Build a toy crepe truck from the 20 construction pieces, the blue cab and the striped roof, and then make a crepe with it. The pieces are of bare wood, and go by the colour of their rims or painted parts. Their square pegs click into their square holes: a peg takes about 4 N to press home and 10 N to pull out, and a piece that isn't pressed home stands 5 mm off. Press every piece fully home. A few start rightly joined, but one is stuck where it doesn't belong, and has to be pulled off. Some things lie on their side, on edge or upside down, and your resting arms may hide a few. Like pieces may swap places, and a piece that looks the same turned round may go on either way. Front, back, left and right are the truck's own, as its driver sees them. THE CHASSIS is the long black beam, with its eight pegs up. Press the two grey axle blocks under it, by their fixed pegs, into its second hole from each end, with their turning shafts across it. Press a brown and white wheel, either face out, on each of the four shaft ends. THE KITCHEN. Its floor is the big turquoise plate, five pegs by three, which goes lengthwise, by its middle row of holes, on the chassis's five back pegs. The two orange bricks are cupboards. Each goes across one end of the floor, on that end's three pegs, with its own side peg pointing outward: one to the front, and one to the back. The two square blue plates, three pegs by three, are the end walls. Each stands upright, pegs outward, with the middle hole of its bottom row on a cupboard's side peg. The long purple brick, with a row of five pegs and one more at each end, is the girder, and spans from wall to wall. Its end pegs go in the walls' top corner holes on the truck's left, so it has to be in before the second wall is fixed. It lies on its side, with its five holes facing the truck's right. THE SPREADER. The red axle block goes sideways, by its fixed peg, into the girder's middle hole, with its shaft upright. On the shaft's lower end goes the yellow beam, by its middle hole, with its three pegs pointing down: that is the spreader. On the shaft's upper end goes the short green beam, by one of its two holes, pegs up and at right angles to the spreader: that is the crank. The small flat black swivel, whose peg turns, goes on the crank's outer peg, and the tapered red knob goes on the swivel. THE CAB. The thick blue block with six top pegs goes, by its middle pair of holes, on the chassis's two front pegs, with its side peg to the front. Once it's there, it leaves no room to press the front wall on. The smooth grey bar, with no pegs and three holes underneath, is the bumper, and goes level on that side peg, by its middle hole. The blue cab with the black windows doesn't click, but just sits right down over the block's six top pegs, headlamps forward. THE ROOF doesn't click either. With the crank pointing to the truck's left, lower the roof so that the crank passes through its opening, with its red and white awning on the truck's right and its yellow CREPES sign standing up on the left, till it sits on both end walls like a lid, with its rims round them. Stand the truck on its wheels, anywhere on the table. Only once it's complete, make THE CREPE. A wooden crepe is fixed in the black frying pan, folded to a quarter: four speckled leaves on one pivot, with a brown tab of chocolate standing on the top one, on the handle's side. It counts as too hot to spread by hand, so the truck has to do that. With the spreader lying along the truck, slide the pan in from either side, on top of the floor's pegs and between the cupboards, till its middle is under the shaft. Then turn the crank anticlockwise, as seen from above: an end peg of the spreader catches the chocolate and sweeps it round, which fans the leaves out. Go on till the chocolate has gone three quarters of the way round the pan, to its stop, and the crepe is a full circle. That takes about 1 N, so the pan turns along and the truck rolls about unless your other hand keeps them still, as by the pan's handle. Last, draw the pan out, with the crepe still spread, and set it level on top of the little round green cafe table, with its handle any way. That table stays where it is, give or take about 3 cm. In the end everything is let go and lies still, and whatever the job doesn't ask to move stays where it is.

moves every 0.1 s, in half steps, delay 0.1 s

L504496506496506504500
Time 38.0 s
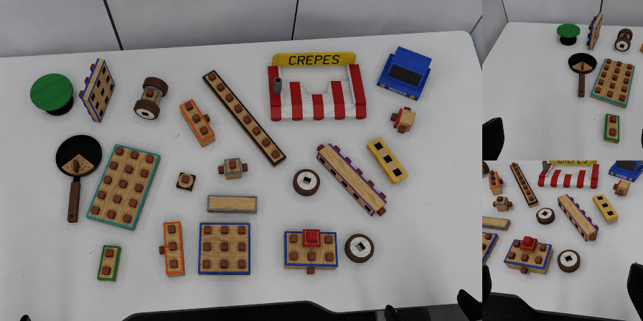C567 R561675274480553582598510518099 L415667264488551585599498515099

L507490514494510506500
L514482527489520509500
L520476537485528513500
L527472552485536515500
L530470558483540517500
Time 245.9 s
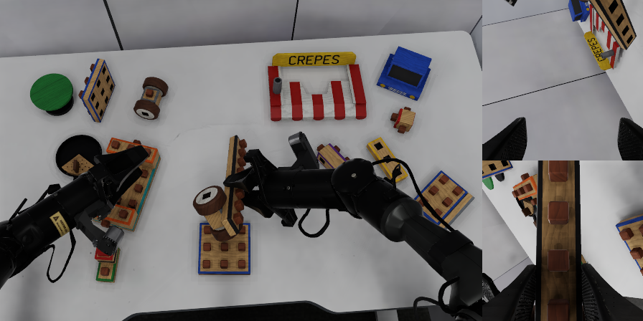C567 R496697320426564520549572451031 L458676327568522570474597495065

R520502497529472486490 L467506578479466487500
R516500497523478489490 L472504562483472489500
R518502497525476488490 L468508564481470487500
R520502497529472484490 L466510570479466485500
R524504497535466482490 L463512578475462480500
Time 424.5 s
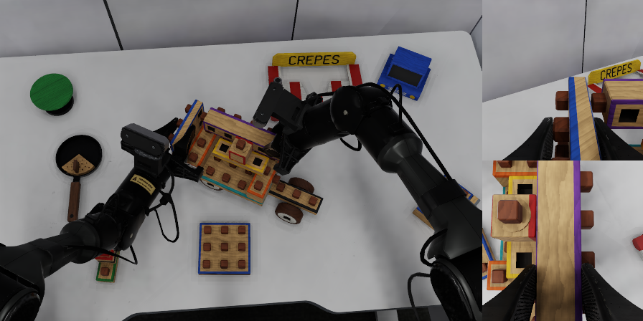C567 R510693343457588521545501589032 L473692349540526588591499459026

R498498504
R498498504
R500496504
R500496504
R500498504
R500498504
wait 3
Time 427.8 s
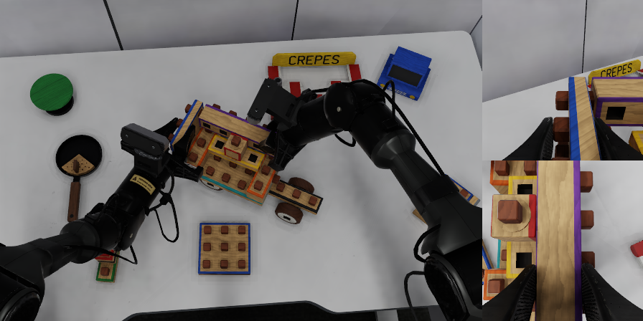C567 R508693344457588521544500590032 L473692349540526588591499459027

R461478508509498511490 L554500471500518504490
R463478508509498511490 L552500471500518504490
R465480508507498510490 L550500473500518504490
R468480506507498510490 L550502473500518504490
R470480506507498510490 L548502473500516504490
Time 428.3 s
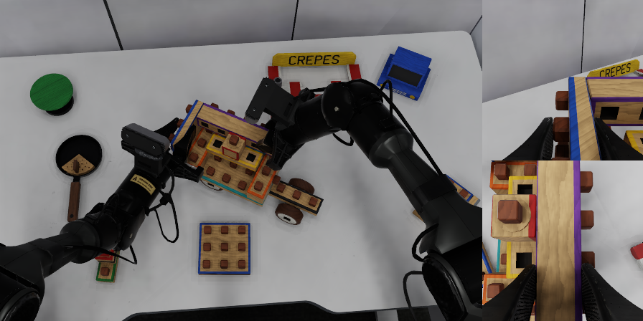C567 R507693345457588521545500589032 L473692349541526588591499458027

R476484505505500508490 L535500480500512502490
R482488505504500506490 L527500486500508502490
R486492503504500504490 L519500489500506502490
R490494503502500502490 L515500491500504502490
R490494503 L514500493
R492494502 L510500495498502500490
R494498502 L506500496
R498500502500500500490 L500500498498500500490
R500502500 L496500502498498500490
R502502500 L496500502
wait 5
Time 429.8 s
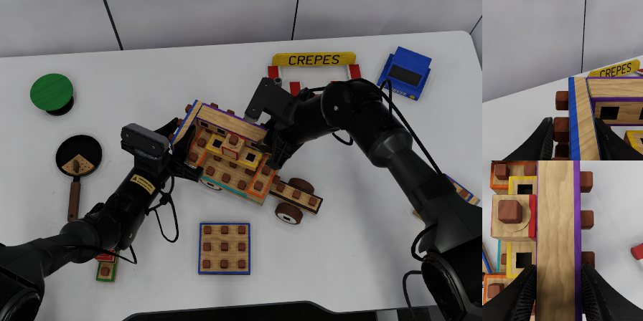C567 R507693345457588521545500589032 L473692349541526588591499458027

hold
hold
hold
hold
R502500500500500498515
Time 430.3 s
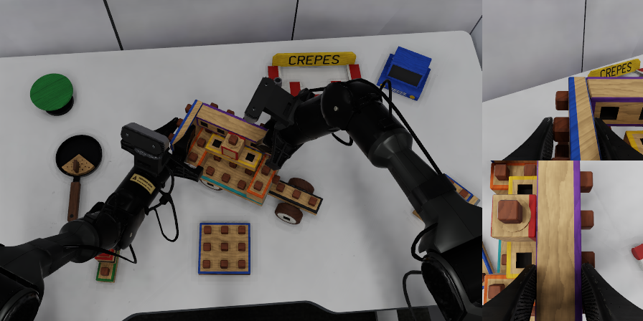C567 R506693345457588521545501589032 L473692349540526588591499458027

R502500500500500498515
R502500500500500498512
hold
R502502496
R502502496
R502502496
R508490493
R515476489
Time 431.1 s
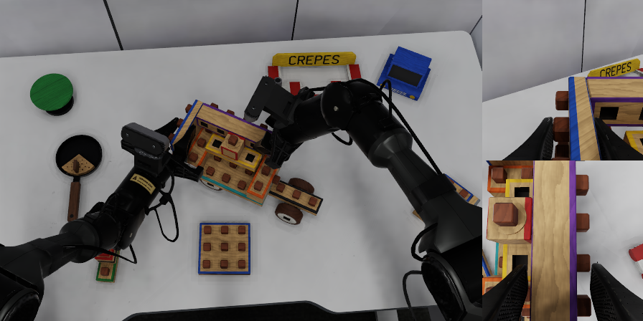C567 R507692345457587522545500589045 L473692349541526588591499458027

R525458486
R533444484
R529462488
R520482495
R512500499
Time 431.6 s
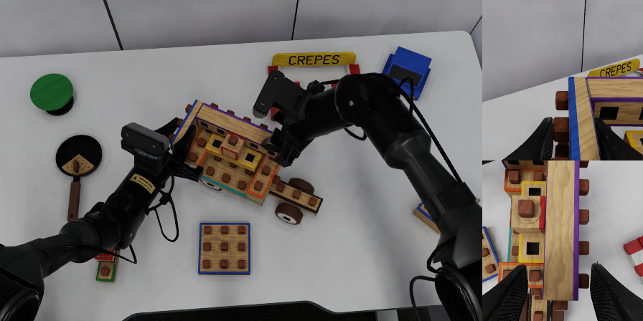C567 R509683343456587522544499590045 L473692349541526588591499458027

R510504501
R510504501
R508504500
R506504500
R504504500
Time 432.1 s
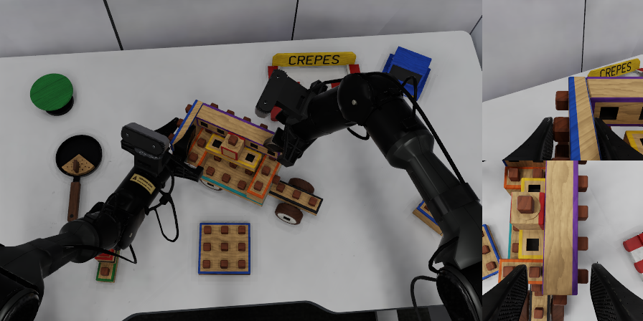C567 R510684343457587522544500590045 L473692349541526588591499458027

hold
hold
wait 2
R499504486502494496500
R498504474504488492500
R495506454507476486512
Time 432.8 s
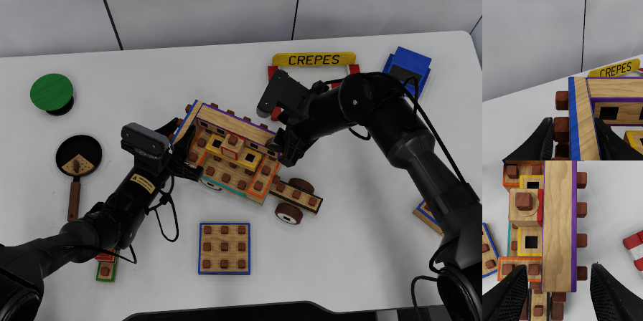C567 R512684342458588521544499590045 L473692349541526588591499458027

R492508439511468483512
R493510425513460481523
R497512420515456479518
R497516426517456479525
R496518434517454479517
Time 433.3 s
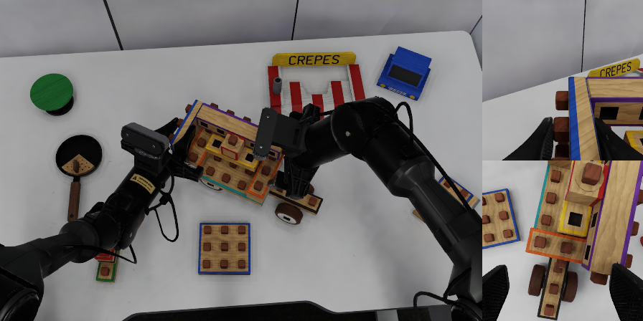C567 R511686327465592518519489597082 L473692349541526588591499458027

R491522449517454479517
R486526461517454479510
R484530467515454479505
R484532471515454481500
R484532471515454481500
